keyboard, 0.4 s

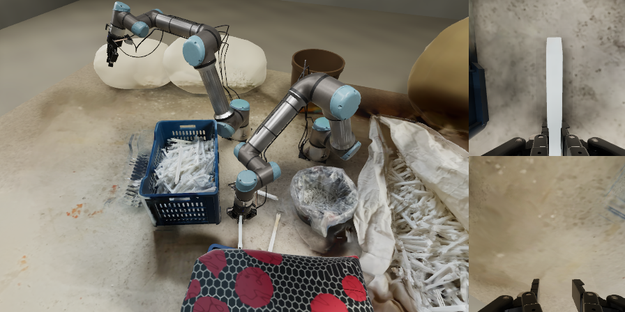R -707 674 1371, -47 87 -15, 47 10 -87, 42. L 27 1039 582, -5 100 1, 100 6 -3, 16. Camera 1066, 0 72 69, 100 0 0

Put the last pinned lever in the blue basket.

R> x1 L> r16 x15
